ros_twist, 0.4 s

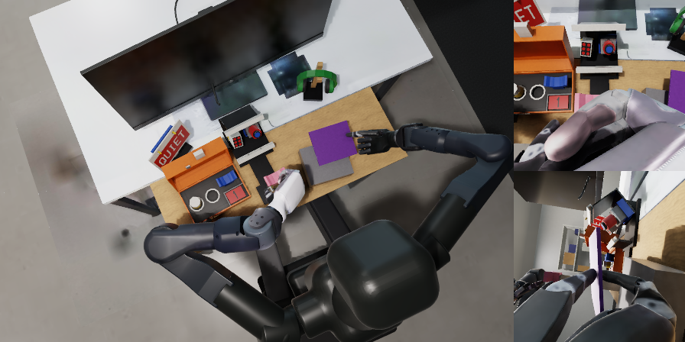R 401 -265 106, 46 89 2, 13 -5 -99, 4, tips 15 102 167, 16 125 181, 0 92 117, -19 97 120, -36 104 117. L 330 20 291, 59 1 -81, 1 -100 -1, 81, tips -8 74 167, -6 167 175, 10 97 113, 24 100 112, 41 104 109. Camera 177 167 1456, 18 -8 -98, -44 -90 0

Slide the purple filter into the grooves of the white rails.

right_twist: {linear: {x: 0.103, y: 0.041, z: 0.043}, angular: {x: -0.08, y: -0.46, z: 0.15}}
right_gripper: {position: 0.000}
right_thumb: {thumb_x: 0.000, thumb_y: 0.000, thumb_z: 0.000}
right_index: {index_x: 0.000, index_y: 0.000, index_z: 0.000}
right_middle: {middle_x: 0.000, middle_y: 0.000, middle_z: 0.000}
right_ring: {ring_x: 0.000, ring_y: 0.000, ring_z: 0.000}
right_little: {little_x: 0.000, little_y: 0.000, little_z: 0.000}
left_twist: {linear: {x: 0.000, y: 0.000, z: 0.000}, angular: {x: 0.00, y: 0.00, z: 0.00}}
left_gripper: {position: 0.086}
left_thumb: {thumb_x: 0.000, thumb_y: 0.000, thumb_z: 0.000}
left_index: {index_x: 0.000, index_y: 0.000, index_z: 0.000}
left_middle: {middle_x: 0.000, middle_y: 0.000, middle_z: 0.000}
left_ring: {ring_x: 0.000, ring_y: 0.000, ring_z: 0.000}
left_little: {little_x: 0.000, little_y: 0.000, little_z: 0.000}
